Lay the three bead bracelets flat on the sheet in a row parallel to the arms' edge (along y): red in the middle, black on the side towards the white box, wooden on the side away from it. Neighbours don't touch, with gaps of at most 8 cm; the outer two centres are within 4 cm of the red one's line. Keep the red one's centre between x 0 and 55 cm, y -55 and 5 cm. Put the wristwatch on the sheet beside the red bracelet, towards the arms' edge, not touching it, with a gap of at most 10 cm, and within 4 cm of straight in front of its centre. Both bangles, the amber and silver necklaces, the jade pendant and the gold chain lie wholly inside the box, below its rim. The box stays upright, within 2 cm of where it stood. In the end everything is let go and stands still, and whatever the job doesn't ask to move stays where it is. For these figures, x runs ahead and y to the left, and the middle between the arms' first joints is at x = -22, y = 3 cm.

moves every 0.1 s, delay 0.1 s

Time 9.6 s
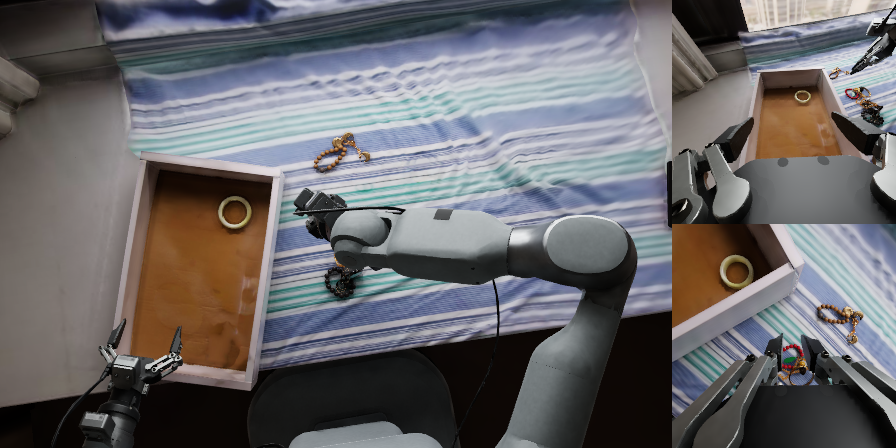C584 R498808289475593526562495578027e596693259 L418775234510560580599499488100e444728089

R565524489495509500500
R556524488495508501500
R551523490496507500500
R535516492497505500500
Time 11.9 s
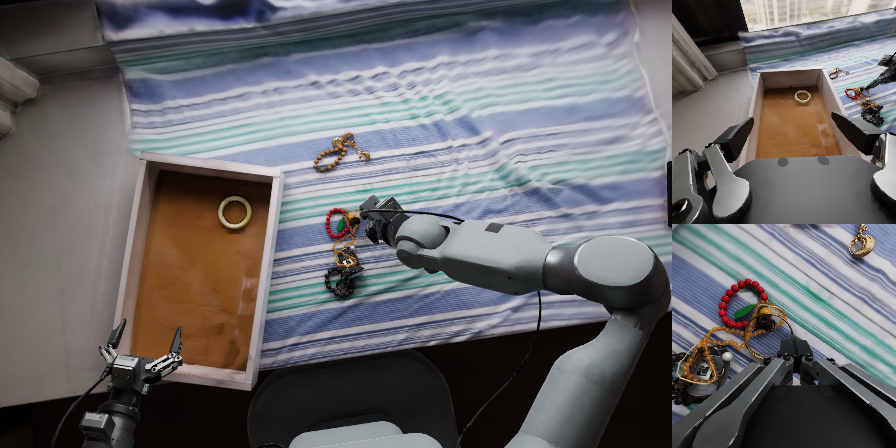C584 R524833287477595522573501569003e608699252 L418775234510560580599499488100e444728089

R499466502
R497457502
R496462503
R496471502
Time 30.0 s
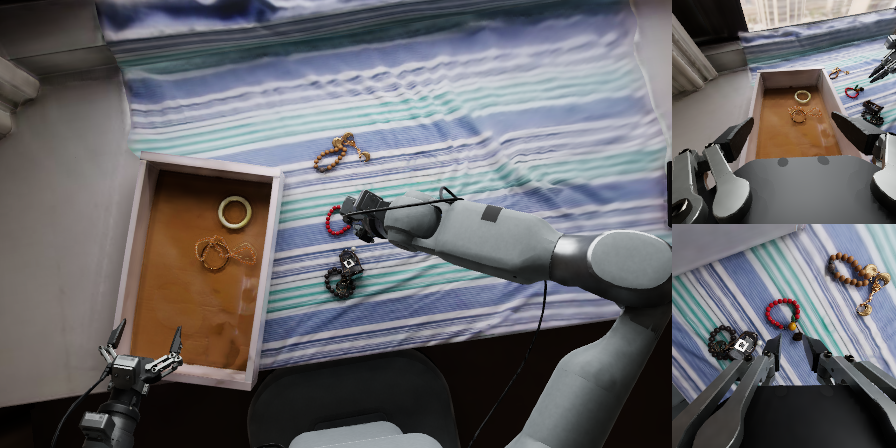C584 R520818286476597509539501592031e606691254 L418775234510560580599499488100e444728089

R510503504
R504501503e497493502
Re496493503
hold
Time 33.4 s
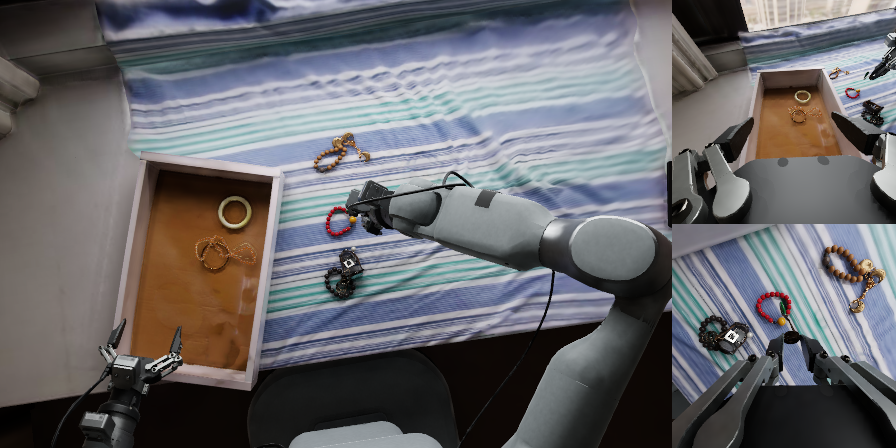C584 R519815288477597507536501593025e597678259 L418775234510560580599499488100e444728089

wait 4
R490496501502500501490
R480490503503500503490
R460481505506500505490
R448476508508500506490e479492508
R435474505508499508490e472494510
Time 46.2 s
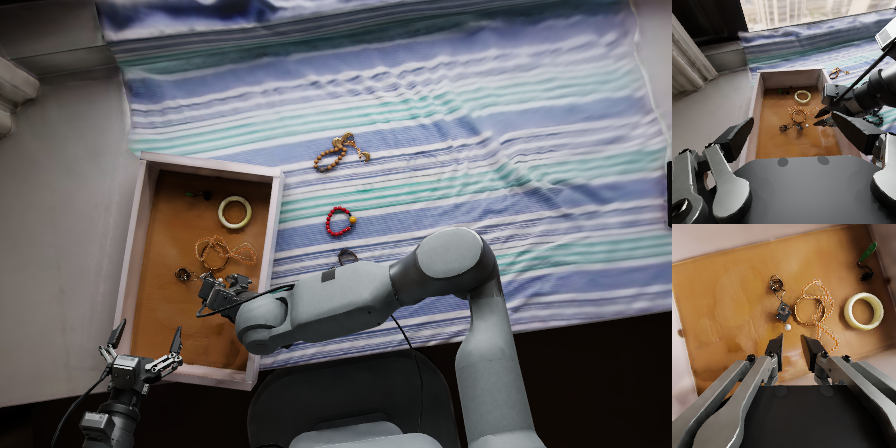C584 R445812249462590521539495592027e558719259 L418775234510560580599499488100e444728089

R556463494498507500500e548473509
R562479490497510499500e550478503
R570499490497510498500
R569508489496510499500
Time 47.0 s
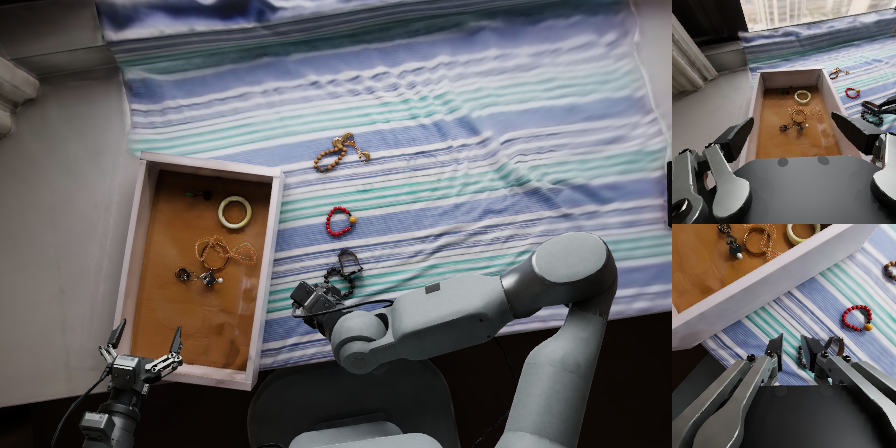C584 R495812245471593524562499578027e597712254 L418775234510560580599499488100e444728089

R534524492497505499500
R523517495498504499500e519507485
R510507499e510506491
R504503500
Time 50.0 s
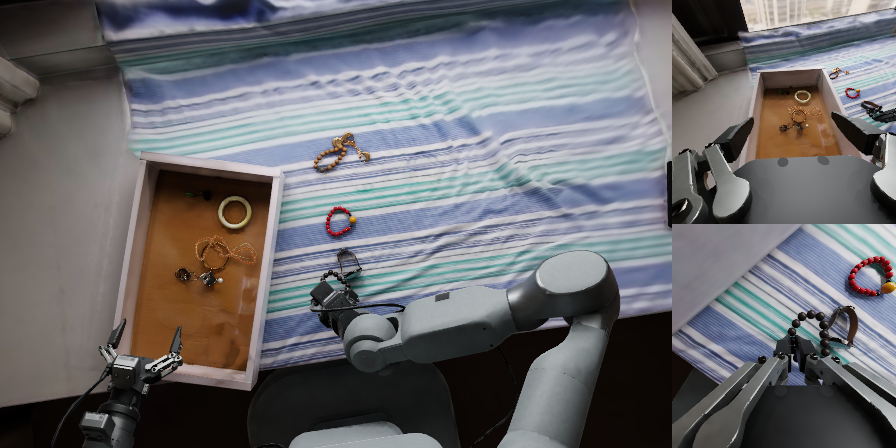C584 R499822244475594524570500571011e600722248 L418775234510560580599499488100e444728089

R500495500
hold
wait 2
R496500508
R492500516
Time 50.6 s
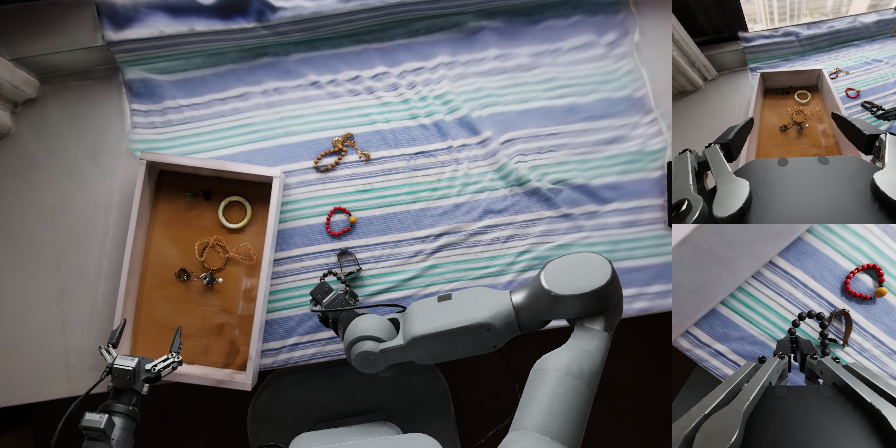C584 R498822244475594524570501571011e600722248 L418775234510560580599499488100e444728089

R483498533500499501490
R477497544500498501490
R473496557502498500491
R471496561
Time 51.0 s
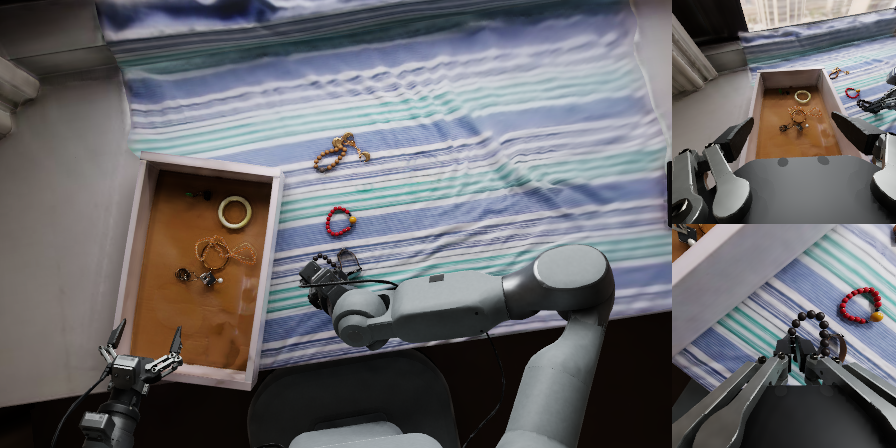C584 R490821258474594522568502573011e595720252 L418775234510560580599499488100e444728089

R472503560501499500491
R475510557501499500491
R487522537
R496530518e481500506
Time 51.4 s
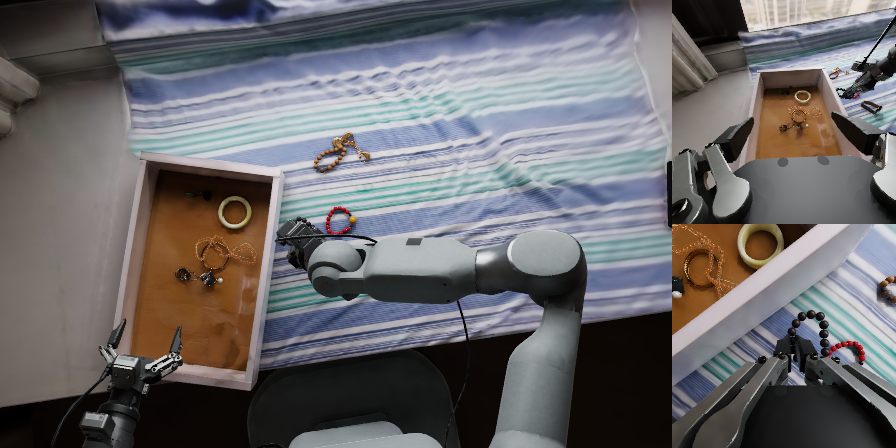C584 R480824278473594523567501575011e585718256 L418775234510560580599499488100e444728089

R502529502e486498505
R503520500
R501508503501500500520
R500504501500499500520
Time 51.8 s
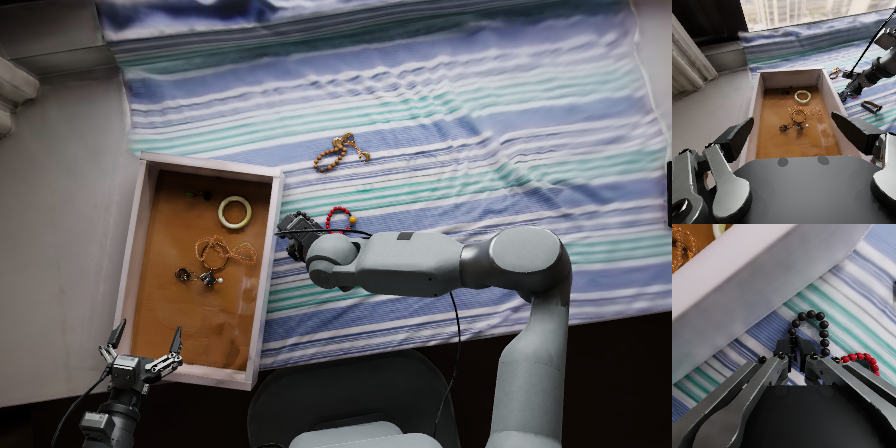C584 R480833279473594523567501574012e580718258 L418775234510560580599499488100e444728089

R500503499500499500517e495493504
R501502500500500500505e495492504
hold
hold
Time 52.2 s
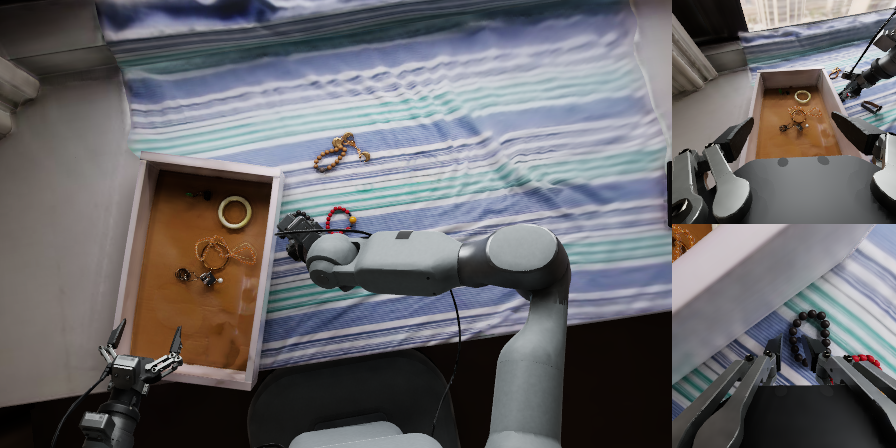C584 R480833278473594522567501574029e580717258 L418775234510560580599499488100e444728089

hold
R500489500
R500477500
R501462508500503500500
R503454514500507501500
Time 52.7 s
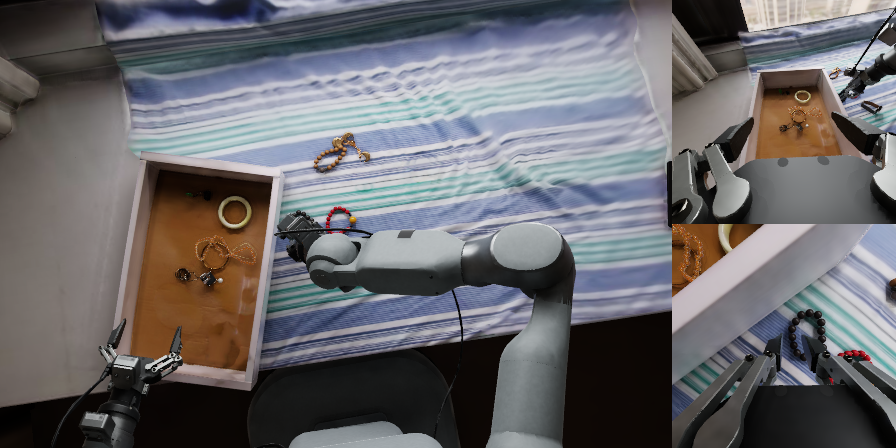C584 R481826278475594522568501573029e581714259 L418775234510560580599499488100e444728089

R504465521499519502507
R506482522496529502507e500501500
R508495524495533502510e495511498
R510498529495533501507
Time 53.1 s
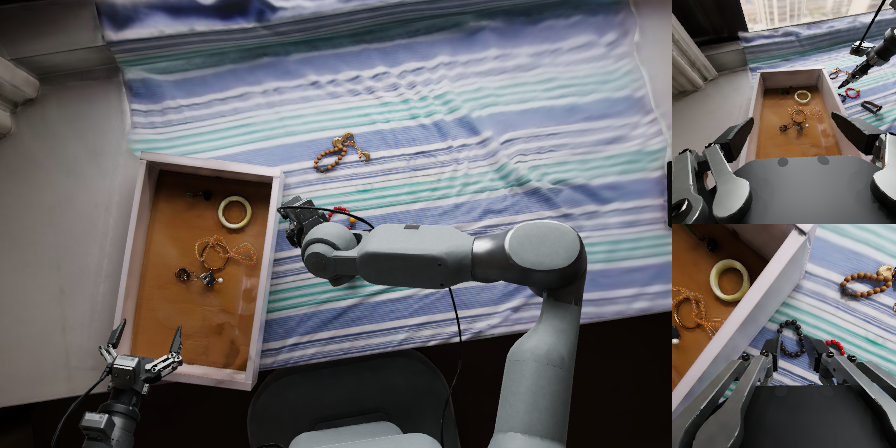C584 R484817287482595526589505545037e583713259 L418775234510560580599499488100e444728089

R511500530495533502509
R510500531495533502507
R512501530495534501509e489520495
R511500531495534501507e486519495
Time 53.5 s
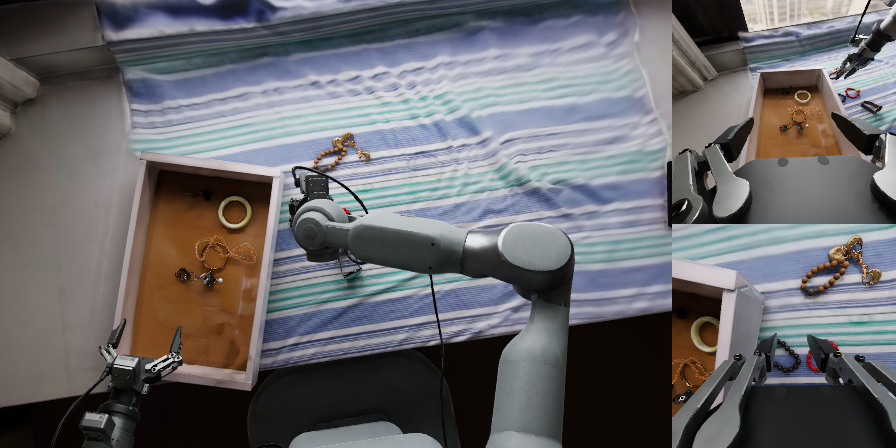C584 R489817298493597525600508498047e579718258 L418775234510560580599499488100e444728089

R510502529494534502509
R512501530495534502506
R513501530495534501509
R513501530495534501507
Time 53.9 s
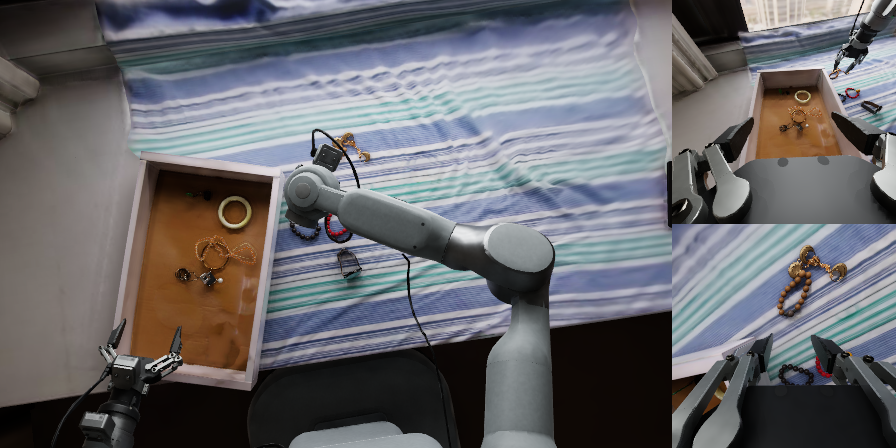C584 R493818309501598519587508452057e572722257 L418775234510560580599499488100e444728089

R510500527495530501508
R510501523496526501505
R507500516497517501500e486506498
R505499510498510501500e491505498
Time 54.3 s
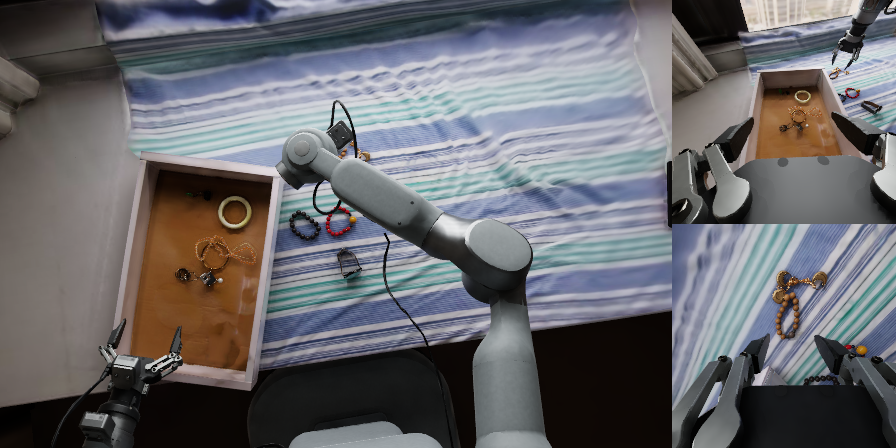C584 R497818318506599513566506425065e565724257 L418775234510560580599499488100e444728089

R501501503499505501500
hold
R498500499
hold
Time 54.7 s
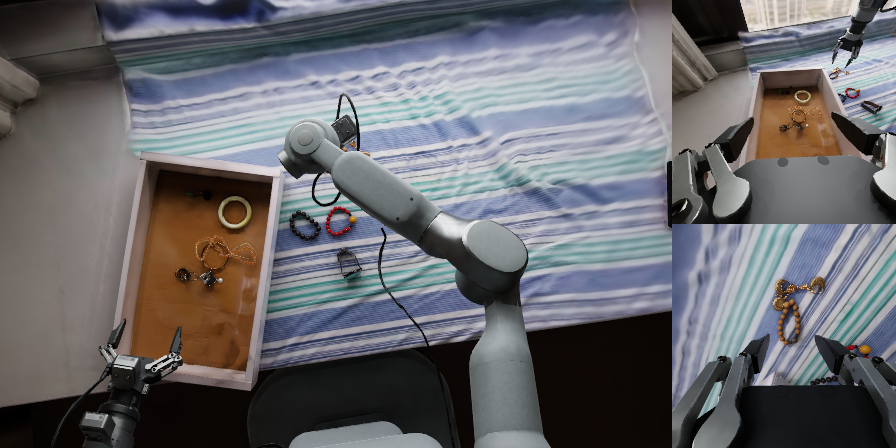C584 R497818319506599512562506422065e562725257 L418775234510560580599499488100e444728089

hold
R499510501
R499520502
R501530502
R503534503499501500500
R504528502
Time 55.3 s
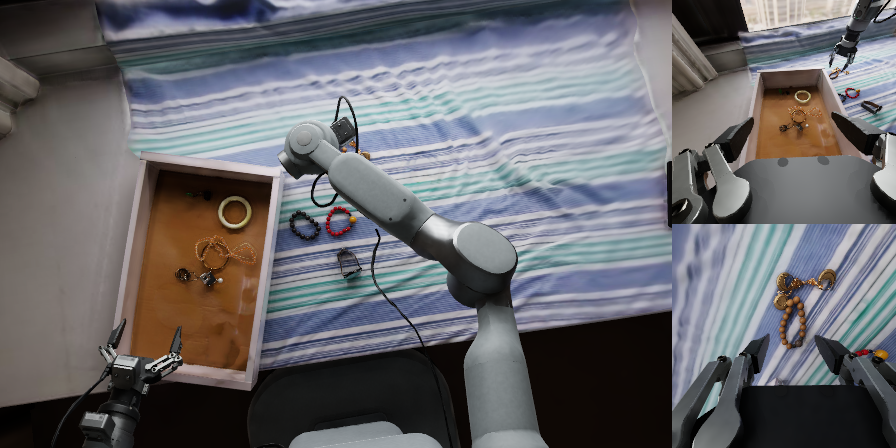C584 R496828321505599511562506422065e559728255 L418775234510560580599499488100e444728089

R504520501
R502509501500500499460e494507495
R501504499500500499460e498506496
R499501498499501501460
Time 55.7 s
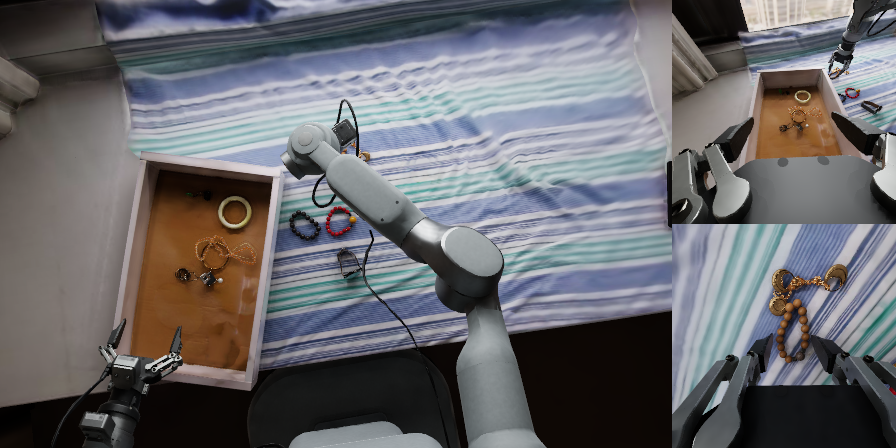C584 R497833321506599511562505422045e556730254 L418775234510560580599499488100e444728089

R500501499500500500460
R500501499500500500460
R501501499500500500460
R501493499
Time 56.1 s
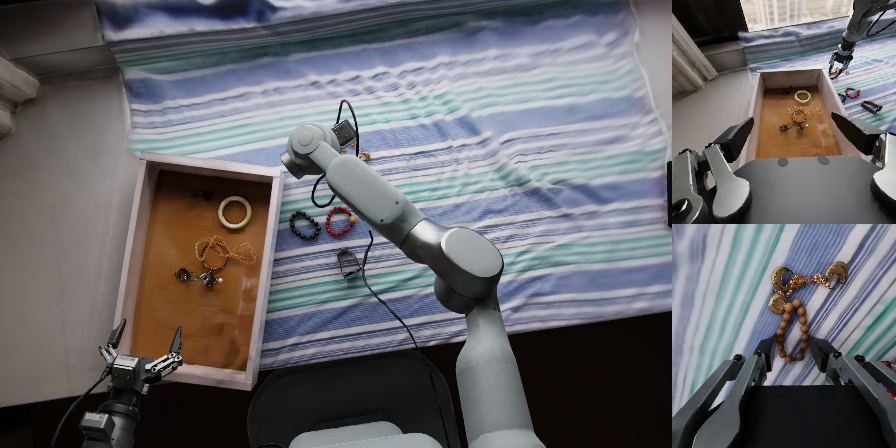C584 R497833321505599511562505421045e556730254 L418775234510560580599499488100e444728089

R501485500
R500476502
R498470503
R498474503
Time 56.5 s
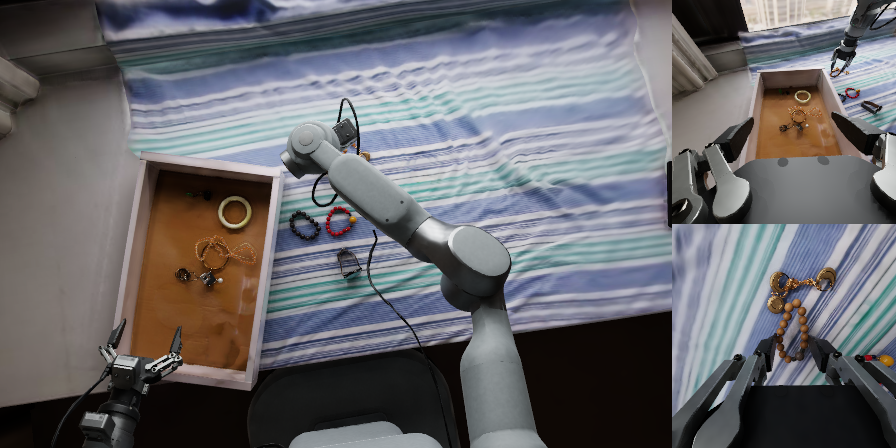C584 R498826320506599510561504421045e559729255 L418775234510560580599499488100e444728089

R497480503
R498489502
R499494503
R501497502
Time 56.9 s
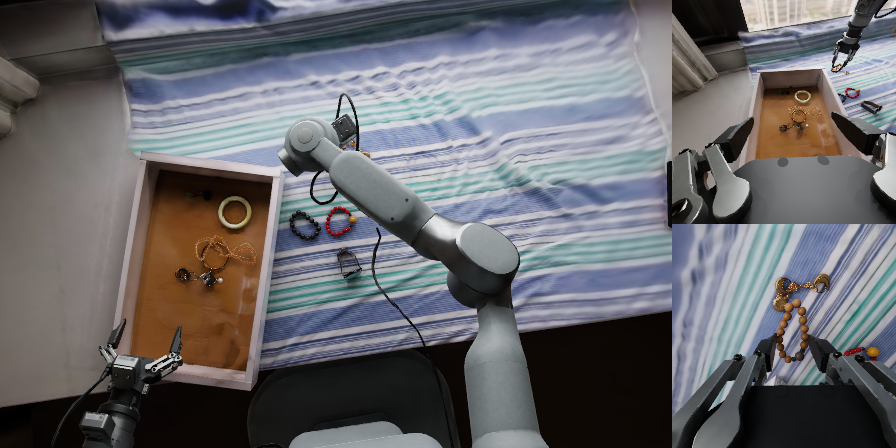C584 R497821320505599511562505421045e561727256 L418775234510560580599499488100e444728089

R501498502
R501498502
R500498502
R500498502
R500498502
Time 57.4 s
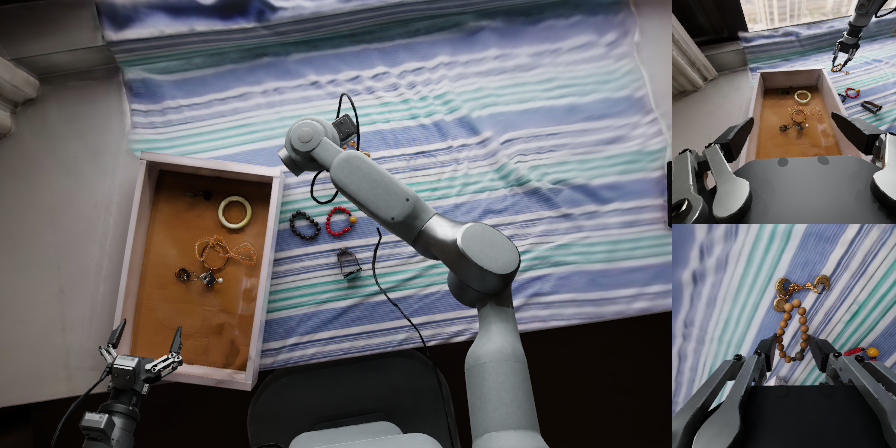C584 R497821320505599511562505421045e561727256 L418775234510560580599499488100e444728089

hold
hold
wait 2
R505500493500495500490
R510500487500490500490
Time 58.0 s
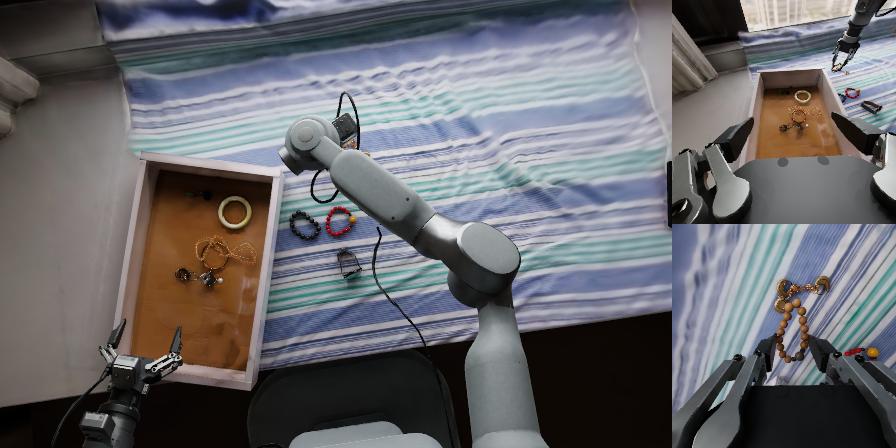C584 R497820320505599511563506423045e565727255 L418775234510560580599499488100e444728089

R521501475500482500490
R525501465500475500490
R530501458500470500490
R529500455500468500490
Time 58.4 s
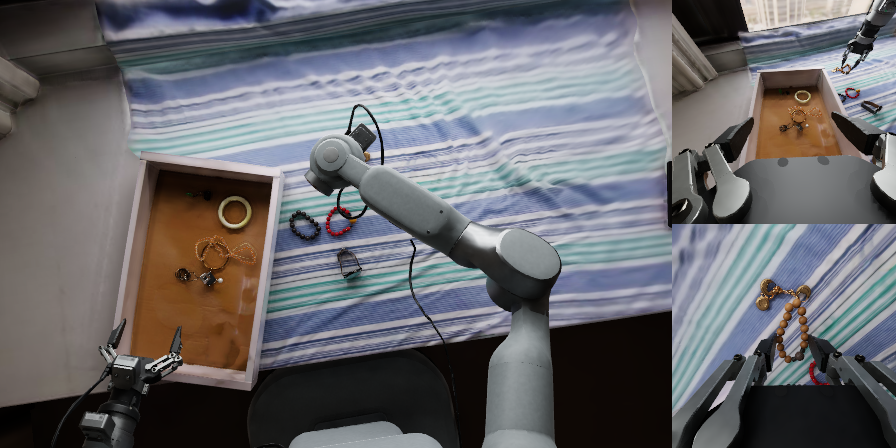C584 R509820310501599512584506446045e582726252 L418775234510560580599499488100e444728089

R531500453500467500490
R531500453500467500490
R530504454499468500490
R528508456499468500490
